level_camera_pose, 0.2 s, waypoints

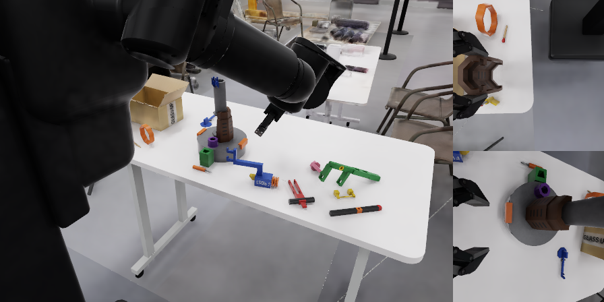R 117 524 1003, -40 87 30, 45 -10 89, 68. L -438 497 1142, -2 100 -2, -84 -1 55, 60. Camera 631, 0 52 85, 100 1 0
R529631501460587530545490589068 L391624535498600498416499555060

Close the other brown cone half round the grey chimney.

L394612535498600499412499547018
